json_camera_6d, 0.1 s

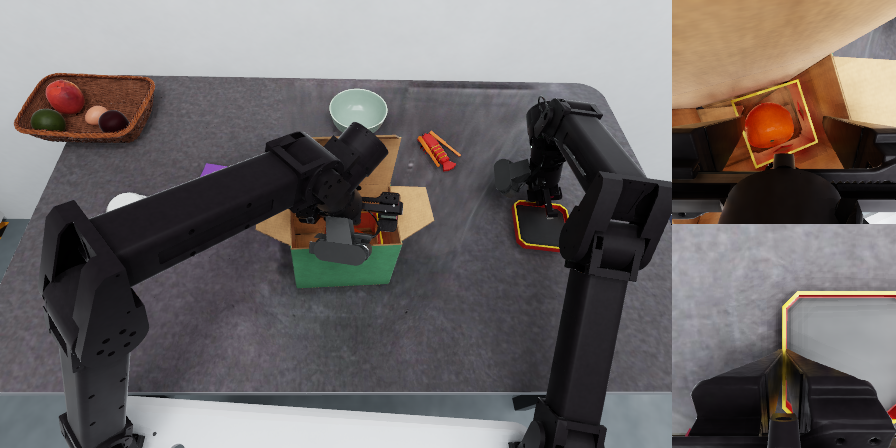R 439 -47 859, 31 53 79, -11 85 -52, 3. L 36 -14 687, 27 21 94, 95 10 -30, 85. Camera 717, 3 -53 -85
{"right": {"position": [0.439, -0.047, 0.859], "rotation": [0.945, -0.071, -0.320, -0.113, 0.846, -0.521], "gripper": 0.003}, "left": {"position": [0.036, -0.014, 0.687], "rotation": [0.152, -0.974, 0.169, 0.949, 0.096, -0.299], "gripper": 0.085}}

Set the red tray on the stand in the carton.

{"right": {"position": [0.439, -0.049, 0.855], "rotation": [0.947, -0.067, -0.316, -0.115, 0.845, -0.523], "gripper": 0.000}, "left": {"position": [0.036, -0.026, 0.665], "rotation": [0.153, -0.974, 0.169, 0.950, 0.098, -0.297], "gripper": 0.085}}
